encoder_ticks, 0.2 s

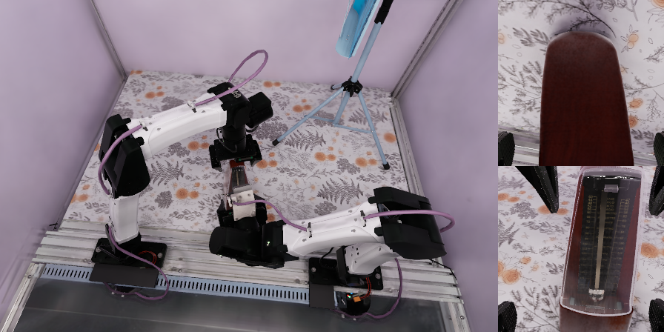R joints 93 84 43 -13 62 49, 135 8 146, 87 31 -39, 35 -94 3, 76. L joints -49 111 104 -83 2 -66, 237 25 160, -2 -2 -100, 28 -96 2, 84. Camera -182 -34 840, 53 3 -85, 9 -100 2
3107,3006,2541,1896,2748,2607,76,1489,3313,3236,1107,2067,1302,84

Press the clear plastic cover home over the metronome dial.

3123,2987,2551,1824,2802,2677,76,1486,3239,3252,1112,2049,1301,85
